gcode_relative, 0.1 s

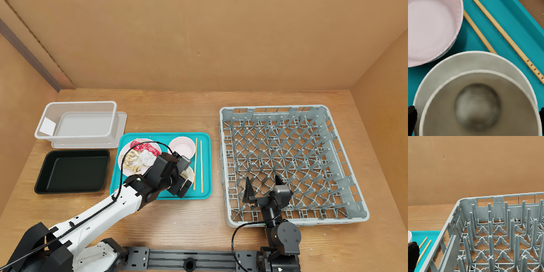R 242 -226 195, 99 13 -4, 12 -99 -11, 98. L 280 64 83, 43 -30 -85, -58 -81 0, 99. Camera 52 -38 842, 47 1 -88, 3 -100 0

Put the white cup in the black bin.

T2 G91 G1 X-0.8 Y0.6 Z0.9 A0.0 B0.1 C0.0 S95.1
